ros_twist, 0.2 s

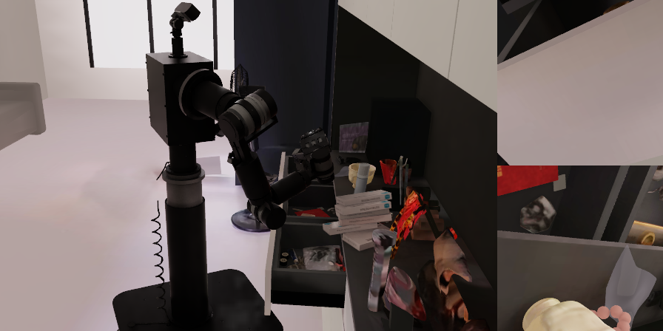R 502 -87 113, 40 8 -91, -78 -49 -39, 114, tips -111 -40 144, -161 -173 131, -136 -195 131, -109 -214 123. L 483 415 -69, 91 29 -30, 29 -96 -4, 114, tips -112 41 144, -161 174 130, -135 196 130, -109 215 121. Base. Camera -474 -1763 821, 36 87 -34, 92 -38 0

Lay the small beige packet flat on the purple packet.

right_twist: {linear: {x: 0.001, y: 0.002, z: -0.005}, angular: {x: 0.01, y: -0.01, z: 0.00}}
right_gripper: {position: 0.114}
right_thumb: {thumb_x: 0.000, thumb_y: 0.000, thumb_z: 0.000}
right_index: {index_x: 0.000, index_y: 0.000, index_z: 0.000}
right_middle: {middle_x: 0.000, middle_y: 0.000, middle_z: 0.000}
right_ring: {ring_x: 0.000, ring_y: 0.000, ring_z: 0.000}
left_twist: {linear: {x: -0.001, y: 0.001, z: -0.006}, angular: {x: 0.00, y: 0.00, z: 0.00}}
left_gripper: {position: 0.114}
left_thumb: {thumb_x: 0.000, thumb_y: 0.000, thumb_z: 0.000}
left_index: {index_x: 0.000, index_y: 0.000, index_z: 0.000}
left_middle: {middle_x: 0.000, middle_y: 0.000, middle_z: 0.000}
left_ring: {ring_x: 0.000, ring_y: 0.000, ring_z: 0.000}
cmd_vel: {linear: {x: 0.000, y: 0.000}, angular: {z: 0.00}}
